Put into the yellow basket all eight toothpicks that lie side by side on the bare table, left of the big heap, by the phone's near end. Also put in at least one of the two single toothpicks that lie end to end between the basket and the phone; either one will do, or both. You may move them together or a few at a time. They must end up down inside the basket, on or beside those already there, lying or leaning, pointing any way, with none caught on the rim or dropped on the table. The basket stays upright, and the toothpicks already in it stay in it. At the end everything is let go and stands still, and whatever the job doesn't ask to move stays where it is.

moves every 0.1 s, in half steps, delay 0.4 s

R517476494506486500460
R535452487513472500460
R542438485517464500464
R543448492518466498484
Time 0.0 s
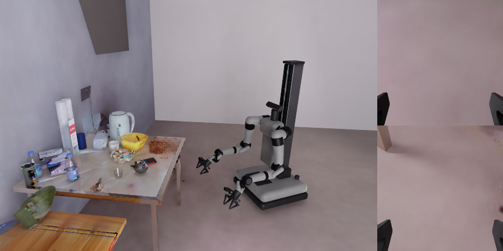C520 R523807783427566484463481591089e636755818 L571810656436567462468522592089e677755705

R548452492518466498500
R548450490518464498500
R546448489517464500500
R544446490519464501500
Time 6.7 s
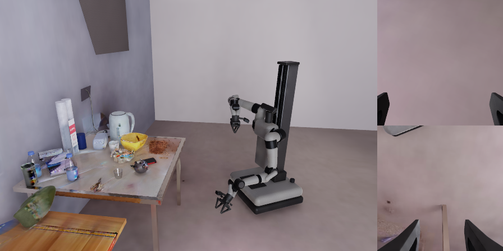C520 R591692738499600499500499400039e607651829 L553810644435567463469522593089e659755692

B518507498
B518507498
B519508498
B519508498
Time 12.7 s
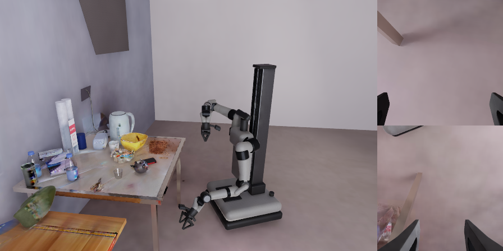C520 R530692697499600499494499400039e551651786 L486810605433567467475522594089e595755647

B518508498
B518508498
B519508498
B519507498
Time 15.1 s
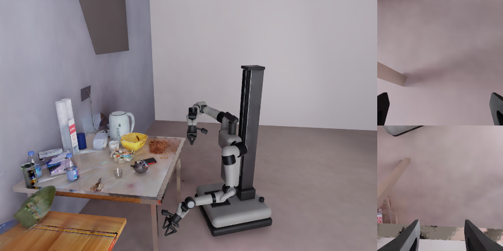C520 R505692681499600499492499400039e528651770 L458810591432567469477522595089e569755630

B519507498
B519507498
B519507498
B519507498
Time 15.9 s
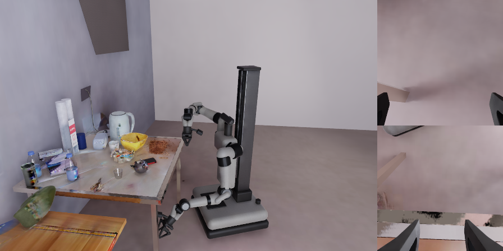C520 R496692676499600499491499400039e520651765 L449810586432567469478522595089e560755624

B518507498
B518507498
B518507498
B518507498
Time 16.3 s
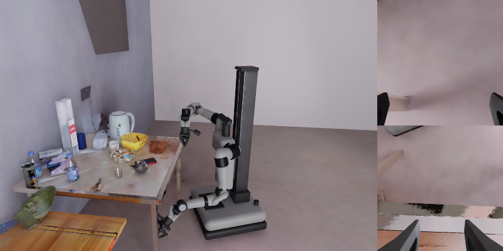C520 R492692674499600499491499400039e516651762 L444810584432567469479522595089e555755621

B519507497
B519507497
B519508498
B518508498
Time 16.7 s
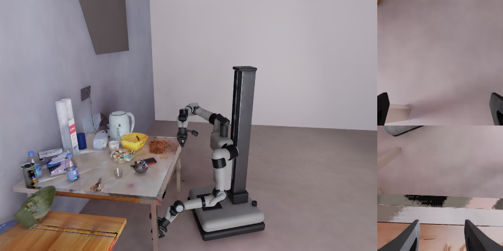C520 R488692671499600499490499400039e512651760 L440810582432567470479522595089e551755619

B518508498
B518507498
B518507498
B518507498
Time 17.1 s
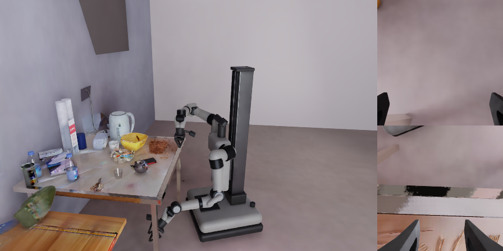C520 R483692669499600499490499401039e508651757 L434810579432567470479522595089e546755616

B518507498
B518507498
B519508498
B519508498
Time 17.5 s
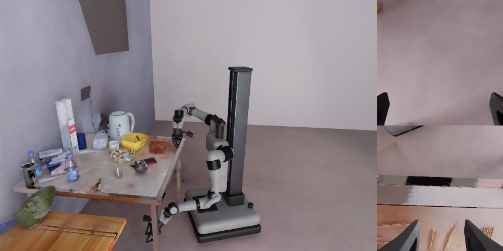C520 R479692667499600499489499401039e504651755 L430810578432567470480522595089e542755613

B519508498
B518507498
B518507498
B518507498
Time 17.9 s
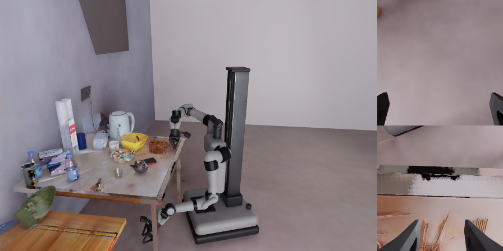C520 R475692664499600499489499401039e500651752 L426810575431567471480522596089e537755611

B518507498
B518508498
B518508498
B518508498
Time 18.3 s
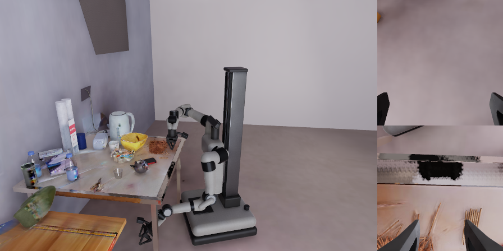C520 R471692662499600499489499401039e496651750 L421810573431567471481522596089e533755608

B519507498
B519507498
B519507498
B518507498
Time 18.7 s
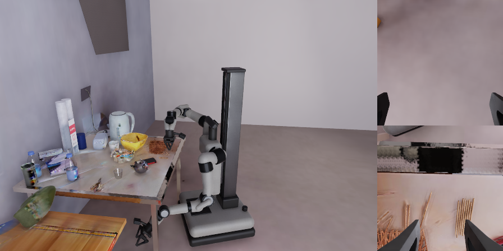C520 R467692659499600499488499401039e493651747 L417810571431567471481522596089e528755605

B518507498
B518507498
B518507498
B514506498
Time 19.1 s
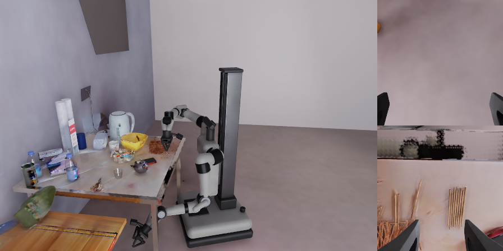C520 R462692657499600499488499401039e488651745 L411810569431567471481522596089e523755602

B509504499
B505503499
hold
hold
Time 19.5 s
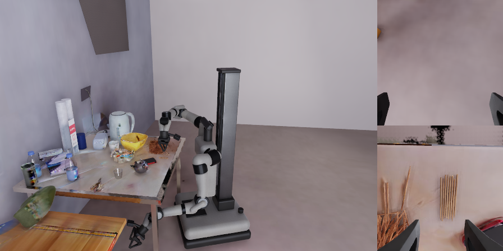C520 R458692655499600499487499401039e485651743 L407810567431567472482522596089e520755600

hold
hold
R498506500
R498512500
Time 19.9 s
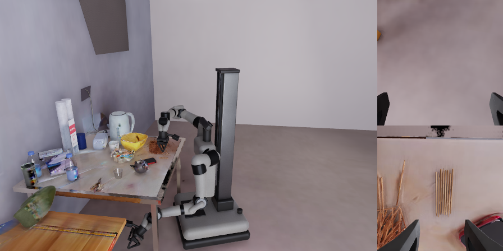C520 R457692654499600499487499401039e484651742 L406810566431567472482522596089e518755600

R500518498
R500520498e520478492
R501518496e524472491
R495506495
R496500491
R499510496
R499510496e517480489
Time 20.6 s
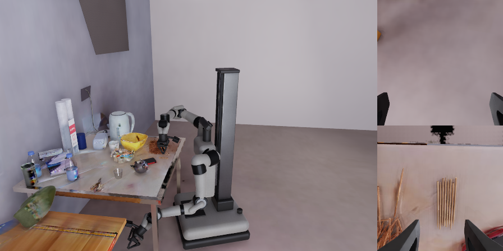C520 R458699655503600502487502401039e485650741 L406810566431567472482522596089e518755599

R499512496e519476488
R497506495
R498504491497500504500
R499510494
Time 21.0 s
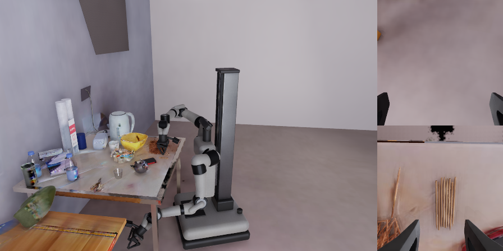C520 R458700654502600501487501401039e487648741 L406810566431567472482522596089e518755599

R499516494
R499516494e508488489
R499516496e511484488
R497510495
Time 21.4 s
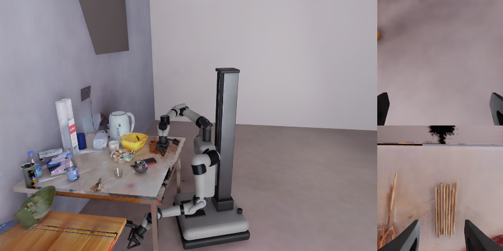C520 R457701654501600500487500401039e489646740 L406810566431567472482522596089e518755599

R496500491
R499506494
R499508496
R498510498
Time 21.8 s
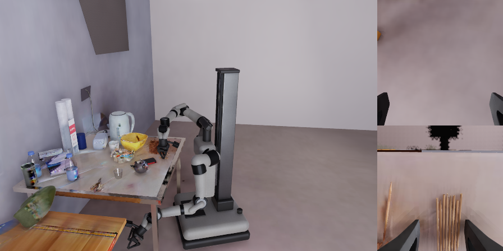C520 R457705654502600501486501401039e489645739 L406810566431567472482522596089e518755599

R498510498e508488491
R499510496e508488489
R500500500
R500500500
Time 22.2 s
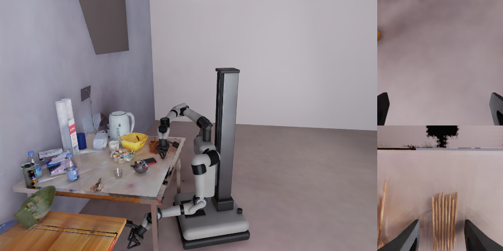C520 R457706654501600500486500401039e490645738 L406810566431567472482522596089e518755599

hold
hold
R498502500500500500471
R498504500500502500471
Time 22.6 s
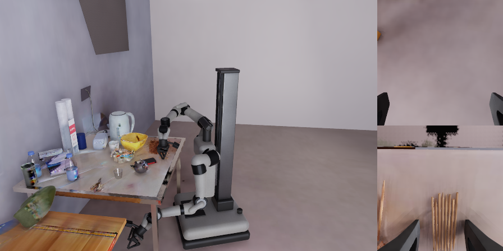C520 R457706654500600500487500401039e491643738 L406810566431567472482522596089e518755599

R500502500500500500483
R500500500 B500500500
hold
hold
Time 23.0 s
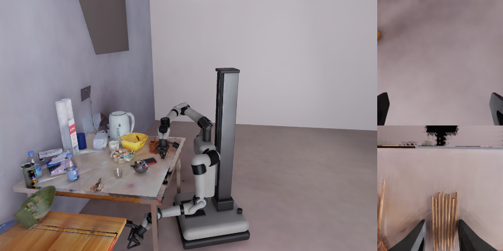C520 R457706654499600500487500401012e491643738 L406810566431567472482522596089e518755599

hold
R498492500
R500484500
R493442505
R485404511
R475382511
